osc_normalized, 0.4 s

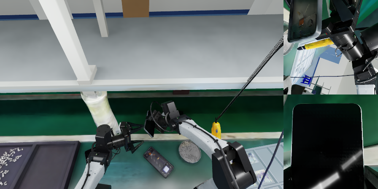R 358 -9 147, 40 57 -71, -35 -62 -70, 80. L 239 53 231, 36 -92 -14, 35 -1 94, 98. Camera -54 38 839, 68 1 -74, 0 -100 -2

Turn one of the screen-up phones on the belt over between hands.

[-0.430, -0.174, 0.107, 0.686, 0.095, -0.081, -0.30, -0.027, -0.059, -0.094, 0.028, 0.059, -0.023, -1.00]
